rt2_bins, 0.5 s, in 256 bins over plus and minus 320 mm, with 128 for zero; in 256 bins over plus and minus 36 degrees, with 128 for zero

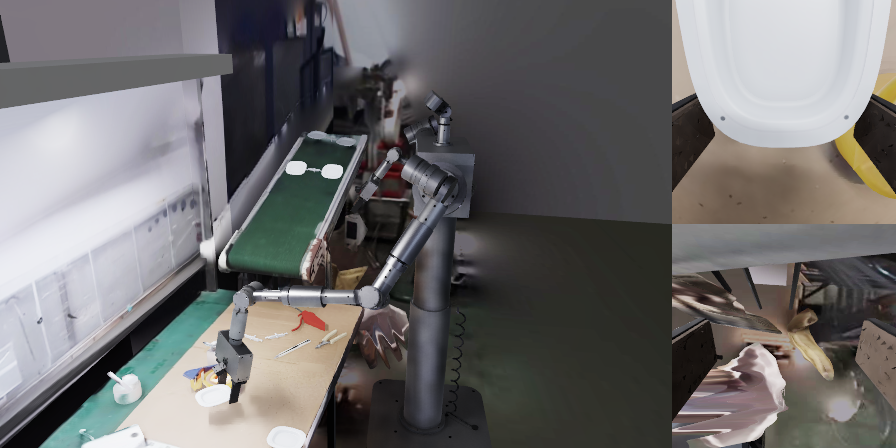R 295 -454 324, 55 -3 -83, -3 -100 2, 78. L 571 583 76, 18 10 -98, 67 -74 5, 77. Camera 88 1769 1053, 13 -93 -34, -99 -13 0

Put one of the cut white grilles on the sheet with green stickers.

0 128 128 128 128 128 128 0 144 144 133 142 122 72 16
